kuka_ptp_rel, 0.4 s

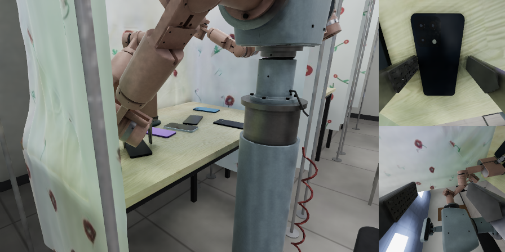R joints -29 83 89 -55 103 106 38, 480 -77 479, -26 97 0, -18 -5 -98, 82. L joints 44 89 -39 -98 -42 121 -42, 369 227 20, 1 -1 -100, -40 -91 1, 82. Camera -259 668 315, 63 -72 -30, -75 -66 0

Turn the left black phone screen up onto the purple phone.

L: PTP_REL {A1 -1.24, A2 0.74, A3 -0.97, A4 -0.69, A5 -1.18, A6 2.34, A7 -0.97}
